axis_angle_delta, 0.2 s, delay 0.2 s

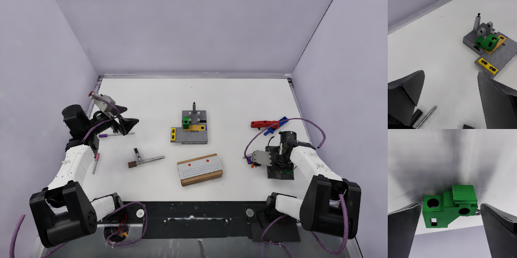R 190 -392 23, 12 -12 -99, 99 -8 13, 84. L 344 262 208, 70 -70 -15, -71 -70 0, 80. Camera -109 13 853, 51 -1 -86, -1 -100 1

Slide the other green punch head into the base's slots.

right position: 0.2 0.0 0.2; rotation: 0.04 -1.00 0.04 0.3; gripper: 4.3
left rotation: 0.00 -0.25 -0.97 0.1; gripper: 8.0
